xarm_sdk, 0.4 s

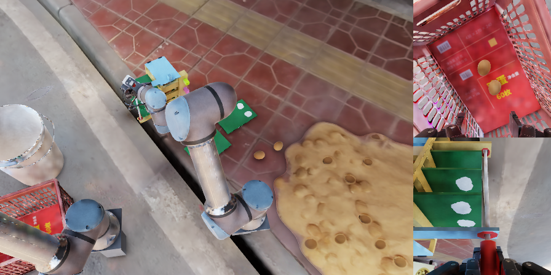R 625 144 464, 73 37 -58, -45 90 0, 22. L 78 761 303, -6 -26 -96, 98 -21 0, 60. Camera -335 -2 1546, 51 -13 -85, -14 -99 6
right.set_servo_cartesian([625.2, 143.8, 463.8, 179.6, 54.8, -153.9])
right.set_gripper_position(216)
left.set_servo_cartesian([78.4, 760.9, 302.9, -180.0, 15.2, 77.7])
left.set_gripper_position(585)

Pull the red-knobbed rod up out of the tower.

right.set_servo_cartesian([624.5, 144.0, 549.7, 179.6, 55.0, -153.9])
right.set_gripper_position(0)
left.set_servo_cartesian([78.4, 761.0, 302.9, -180.0, 15.1, 77.7])
